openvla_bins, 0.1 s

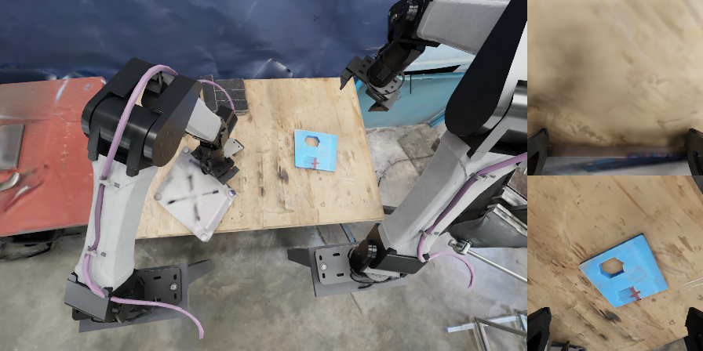R 249 -209 629, -15 22 96, 79 62 -2, 90. L -152 -20 766, -12 35 93, 73 67 -15, 90. Camera 750, 6 -29 -96

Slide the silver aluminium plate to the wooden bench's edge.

128 132 138 124 130 134 255 124 132 126 129 127 124 255
